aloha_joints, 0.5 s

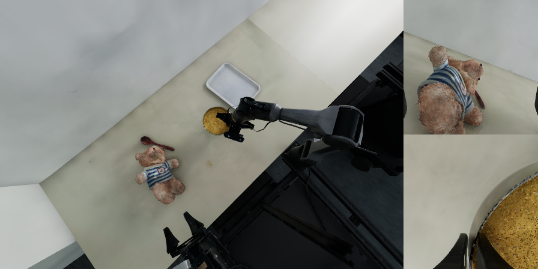R joints 27 102 -69 1 57 -95, 313 -153 102, 5 2 -100, 89 46 5, 6. L joints -1 -3 -1 -23 14 -3, 186 273 217, 98 -11 -13, -5 -91 42, 99. Camera 259 83 826, 16 -15 -98, -69 -73 0
[-0.017, -0.046, -0.014, -0.407, 0.238, -0.048, 1.00, 0.475, 1.772, -1.208, 0.019, 0.996, -1.652, 0.06]

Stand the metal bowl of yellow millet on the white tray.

[-0.017, -0.046, -0.014, -0.407, 0.238, -0.048, 1.00, 0.250, 1.823, -1.344, 0.034, 1.029, -1.677, 0.00]
